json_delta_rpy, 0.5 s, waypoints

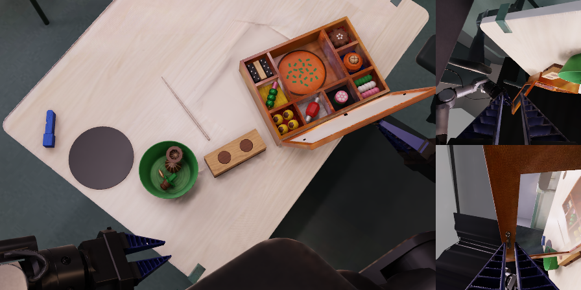R 221 -411 213, 91 34 22, 24 -4 -97, 15. L 251 28 129, -26 -80 -54, 95 -11 -29, 28. Camera 136 -16 1105, 23 -14 -96, -54 -84 0

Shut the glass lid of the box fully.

{"right": {"position": {"x": -4.7, "y": 0.5, "z": -3.0}, "rotation": {"roll": 1.4, "pitch": 4.6, "yaw": -0.5}, "grip": 0.19}, "left": {"position": {"x": -0.1, "y": 0.0, "z": -0.2}}}
